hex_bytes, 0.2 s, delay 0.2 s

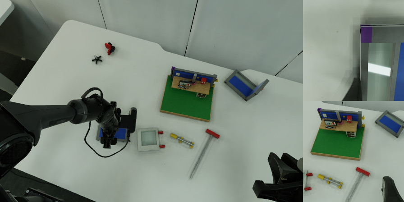R 253 399 46, 0 65 76, 100 4 -3, 20. L -144 716 193, 0 100 0, -6 0 -100, 81. Camera 733, 0 92 40, 100 0 0

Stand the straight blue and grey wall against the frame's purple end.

80C7648AE8538666BEA82820800790800816767998
